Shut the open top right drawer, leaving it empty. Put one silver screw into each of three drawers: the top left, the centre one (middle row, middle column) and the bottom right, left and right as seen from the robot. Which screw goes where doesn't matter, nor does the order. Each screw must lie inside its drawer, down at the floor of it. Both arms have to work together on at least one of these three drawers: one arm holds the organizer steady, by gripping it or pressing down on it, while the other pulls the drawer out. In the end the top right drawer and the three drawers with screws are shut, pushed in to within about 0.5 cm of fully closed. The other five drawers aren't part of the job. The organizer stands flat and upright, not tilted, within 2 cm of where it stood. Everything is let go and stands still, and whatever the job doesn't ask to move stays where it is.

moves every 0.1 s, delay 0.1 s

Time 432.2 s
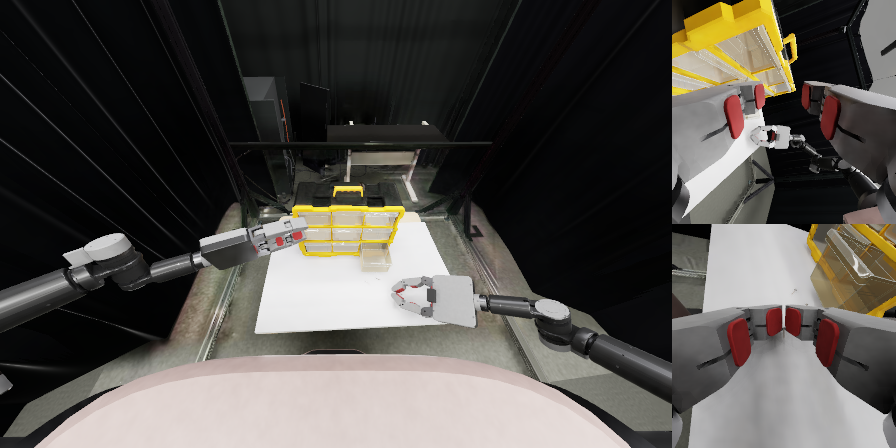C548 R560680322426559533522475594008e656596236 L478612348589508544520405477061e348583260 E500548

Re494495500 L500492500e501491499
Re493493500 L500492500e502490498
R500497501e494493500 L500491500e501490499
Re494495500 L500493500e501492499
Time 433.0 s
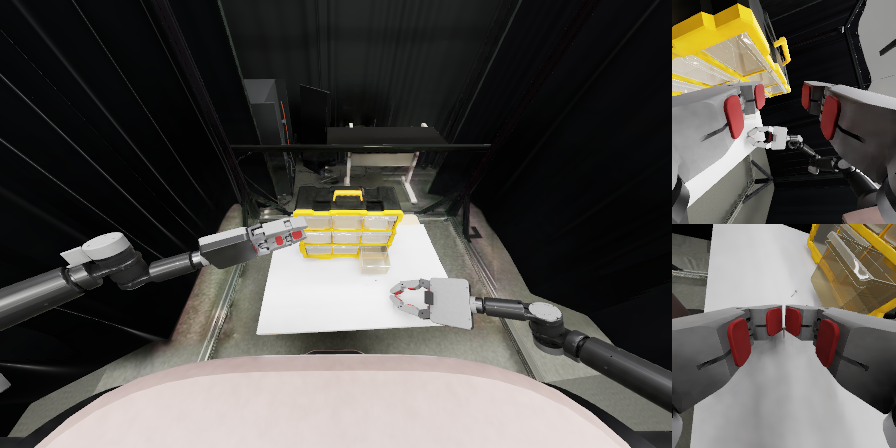C548 R558687321427559533522475594008e651601233 L477613346589508544520405477061e345584260 E500548

R499498500e495494500 L500491500e501490499
R500500500e495495500 L500492500e501492499
Re494494501 L500492500e501491499
R499497501e495494500 L500491500e501490500
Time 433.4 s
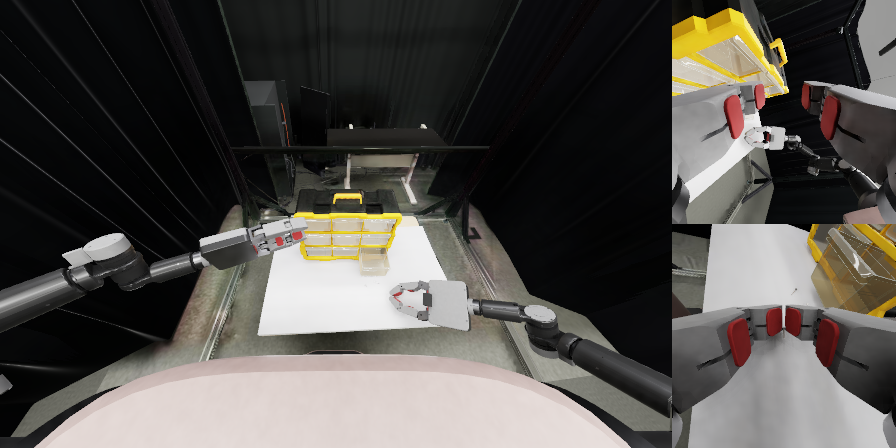C549 R555692320428559535525475594008e643605230 L474615347590508542520405477061e340586264 E500548

Re495495500 L500493500e500492500
Re494494501 L500492500e501491499
R500497500e495494500 L500491500e501491499
Re495495500 L500492500e501492499
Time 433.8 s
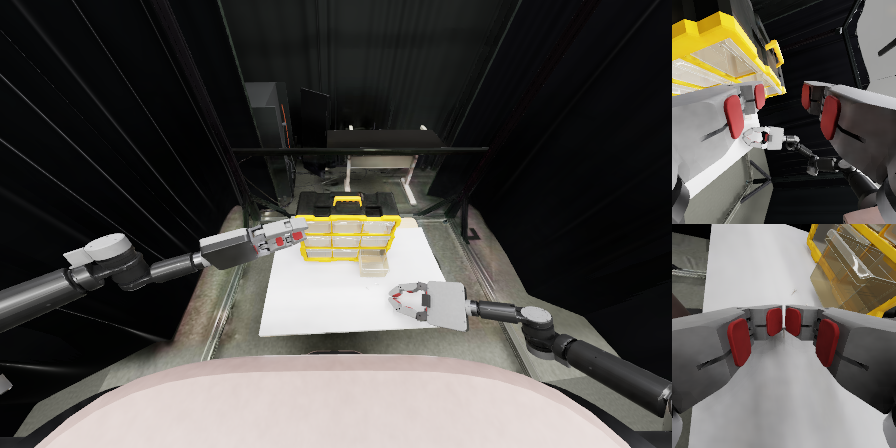C549 R557694321426559533522475594008e646605235 L475614346589508545520405477061e345584259 E500548

Re493493501 L500492500e501491499
R499497501e495493501 L500491500e501490499
Re495495501 L500492500e501492499
Re493493501 L500493500e501491499
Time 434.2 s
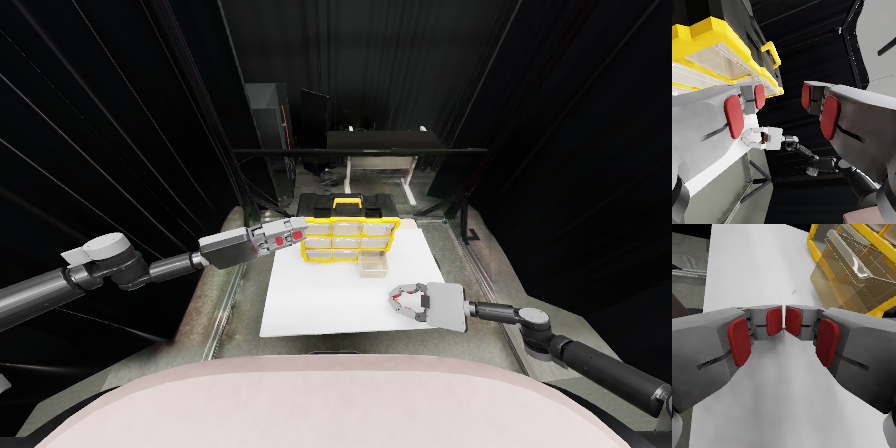C549 R553697320426559532521475595008e642607234 L471614344589508545521405477061e341585256 E500548

R500498501e495493501 L500491500e501490499
Re495494501 L500492500e501492499
Re493493501 L500492500e502491499
R499497500e494493500 L500491500e501490499
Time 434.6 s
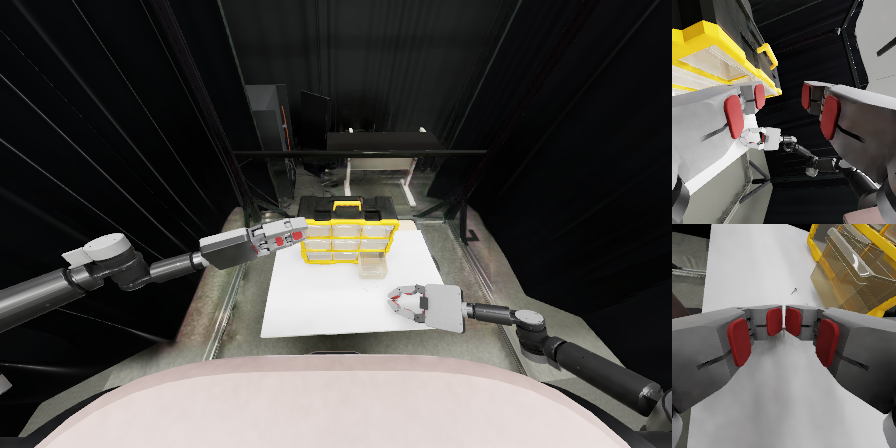C548 R556700323426559532521475594008e643608238 L474614348589508545520405477061e344585260 E500548

Re495494501 L500492500e501492499
Re493492502 L500493500e501491499
R499497501e495493501 L500491500e501490500
Re494494501 L500492500e500492499
